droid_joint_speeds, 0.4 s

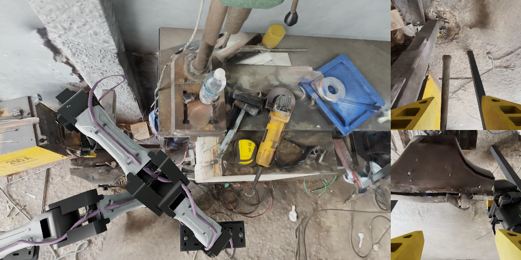R joints 46 137 122 -86 -13 42, 260 20 55, -29 1 -96, 6 -100 -3, 63. L joints -72 157 107 -51 -2 16, 138 -91 -165, -2 18 -98, -100 -3 1, 40. Camera 140 -150 807, 25 -13 -96, -3 -99 13

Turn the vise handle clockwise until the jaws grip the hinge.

[0.00, 0.01, 0.01, -0.01, 0.00, 0.00, 0.32, 0.00, -0.01, 0.00, -0.01, 0.00, 0.00, 0.58]
